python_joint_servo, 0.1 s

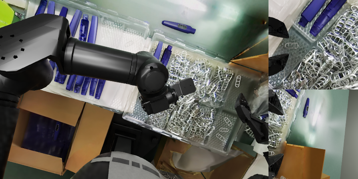R joints 18 -8 -28 -152 19 69 60, 380 -345 220, 79 20 -58, 26 -96 2, 92. L joints -73 14 -101 -94 138 57 66, 272 -24 54, 0 0 -100, -82 -58 0, 39. Camera 313 50 700, -7 -2 -100, 27 -96 0
right.servo_j([0.316, -0.131, -0.496, -2.657, 0.329, 1.213, 1.056])
right.gripper.move(0.092)
left.servo_j([-1.280, 0.251, -1.755, -1.640, 2.408, 0.990, 1.160])
left.gripper.move(0.039)

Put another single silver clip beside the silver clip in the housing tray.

left.servo_j([-1.269, 0.248, -1.757, -1.628, 2.380, 1.000, 1.143])
left.gripper.move(0.030)
